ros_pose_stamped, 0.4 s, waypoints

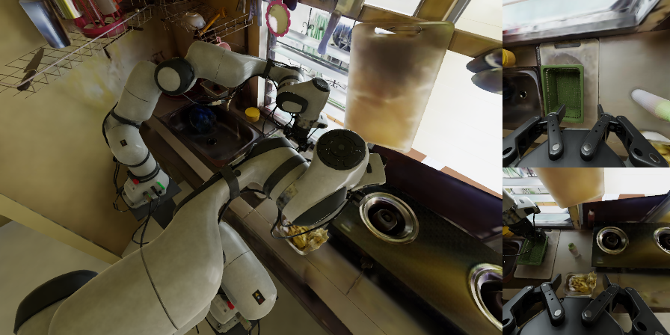R 349 -384 543, 48 0 -88, 0 -100 0, 89. L 554 -93 339, 0 15 -99, -3 -99 -15, 72. Camera -60 -446 1089, 42 43 -80, 72 -70 0
right_pose: {position: {x: 0.3492, y: -0.3844, z: 0.5432}, orientation: {x: 0.969, y: 0.001, z: 0.248, w: 0.000}}
right_gripper: {position: 0.0894}
left_pose: {position: {x: 0.5537, y: -0.0930, z: 0.3392}, orientation: {x: -0.997, y: 0.017, z: 0.001, w: 0.073}}
left_gripper: {position: 0.0715}

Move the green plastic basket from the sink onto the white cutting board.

right_gripper: {position: 0.0895}
left_pose: {position: {x: 0.5529, y: -0.0909, z: 0.3424}, orientation: {x: -0.997, y: 0.018, z: -0.001, w: 0.077}}
left_gripper: {position: 0.0718}
